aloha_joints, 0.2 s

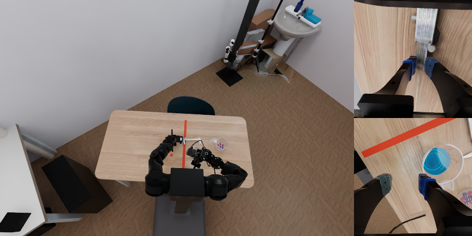R joints 36 48 -61 114 46 9 -68, 205 -71 150, 9 19 -98, 92 -39 1, 43. L joints -50 -6 67 26 10 -27 17, 395 93 21, 44 -6 -90, -90 -7 -43, 16. Camera -121 39 1347, 47 2 -88, 5 -100 0
[-0.873, -0.099, 1.163, 0.456, 0.179, -0.463, 0.289, 0.17, 0.637, 0.842, -1.069, 1.998, 0.808, 0.162, -1.193, 0.45]

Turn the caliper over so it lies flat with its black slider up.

[-0.838, -0.237, 1.150, 0.630, 0.166, -0.497, 0.307, 0.00, 0.637, 0.842, -1.069, 1.998, 0.808, 0.162, -1.193, 0.44]
